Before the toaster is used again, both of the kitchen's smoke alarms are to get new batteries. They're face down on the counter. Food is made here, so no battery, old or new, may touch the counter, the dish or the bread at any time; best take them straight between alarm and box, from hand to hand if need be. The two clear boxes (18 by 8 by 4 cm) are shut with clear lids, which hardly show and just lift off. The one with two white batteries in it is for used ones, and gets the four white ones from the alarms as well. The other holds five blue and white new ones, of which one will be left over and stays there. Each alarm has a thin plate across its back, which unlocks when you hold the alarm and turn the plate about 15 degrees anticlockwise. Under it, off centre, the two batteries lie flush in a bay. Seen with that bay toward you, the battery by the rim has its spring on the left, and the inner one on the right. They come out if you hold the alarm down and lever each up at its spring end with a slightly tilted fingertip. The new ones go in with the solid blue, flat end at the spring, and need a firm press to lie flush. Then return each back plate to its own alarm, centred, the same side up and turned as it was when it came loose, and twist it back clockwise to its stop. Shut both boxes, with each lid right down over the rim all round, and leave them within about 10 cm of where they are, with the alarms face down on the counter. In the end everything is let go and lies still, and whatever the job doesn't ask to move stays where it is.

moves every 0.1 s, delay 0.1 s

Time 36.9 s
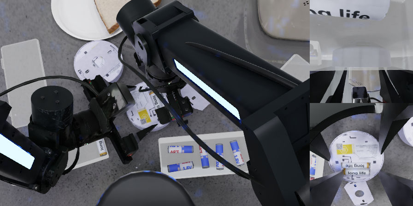C572 R500672309500600499466501594067 L494671303580542543453500588082

R500502500500499500490 L495512496495498503500
R500502500 L495511496495497503500
R500502500 L495512496495497503500
R500502500 L495512496495497503500
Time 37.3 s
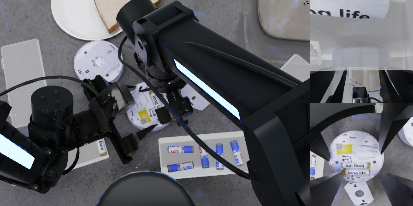C572 R500672309500600499466501594067 L494671303580542543453500588082

R500500500498500500490 L495512496496498503500
R500498500496500499490 L495512496496498503500
R500496499493500498490 L495511496495498503500
R500495499492500498490 L495512496496498503500
R501495498491500498490 L495512495496498503500
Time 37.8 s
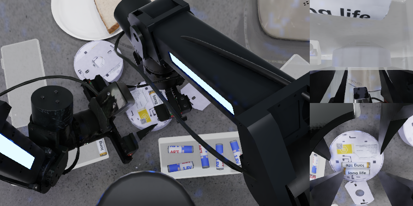C572 R500672309503600494466507594066 L494671303580542543452501588082

R501494498491500498490 L495511495496498503500
R501495498491499498490 L495511495496498503500
R500495498492499498490 L495512495496498503500
R500496498495500499490 L496512496496498503500
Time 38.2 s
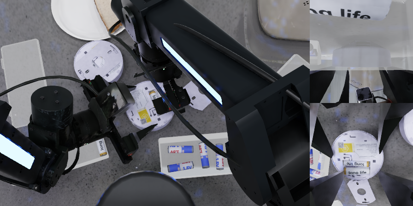C572 R500671309507598484467518593064 L494671303580542543452501588082

R500497498 L496512496496498503500
R500497498 L495512495496498503500
R500497498 L495511496496498503500
R500497499 L496511496496498503500
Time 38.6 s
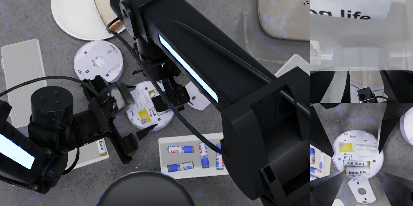C572 R500671309508598481467520592064 L494671303580542543452500588082

R500497499 L496512495495498503500
R500498498 L495512496495498503500
R500498498 L495512496495498503500
R500498499 L495512496495498503500
R500498499 L496512495495498503500
R500498499 L495512495495498503500
R500498499 L495512496495498503500
R500498499 L495512496495498503500
L495512496495498503500
L495512496495497503500
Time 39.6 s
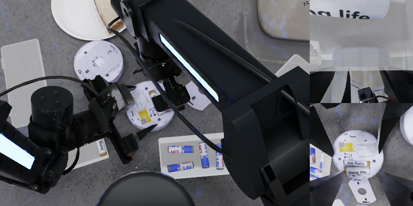C572 R500671309507598481467520592064 L494671303580542543453500588082

L495512496495497503500
R500499499500499500514 L495512496495497503500
R500499499500499500509 L495512496495497503500
L495512496495497503500
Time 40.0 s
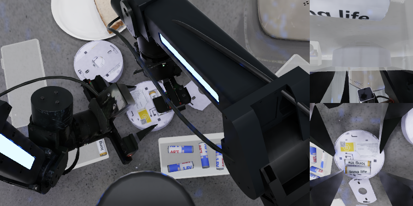C572 R500670309508598480466522592070 L494671303580542543453500588082

R499501503 L495511496495498503500
R499501502 L495511496495498503500
R499501502 L495512496495497503500
R499497502503501501500 L495512496495497503500
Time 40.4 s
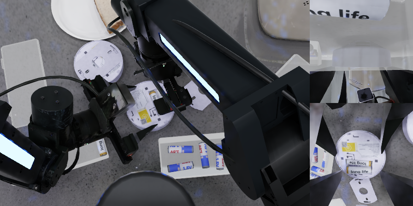C572 R500670309508598480466522592072 L494671303580542543453500588082

R499493502505501502500 L495512496495498503500
R498494496508500503500 L495512496495498503500
R496497491511500504500 L495512496495497503500
R494501491513501504507 L495512496495497503500
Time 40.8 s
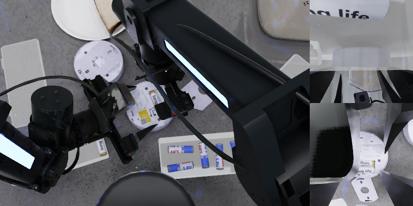C572 R500668306505599485465515592072 L494671303580542543453500588082

R493502494515502504507 L495511496495497503500
R496501500510502503500 L495511496495497503500
R498500506506501501500 L495512496495497503500
R501500507503501500500 L495512496495498503500
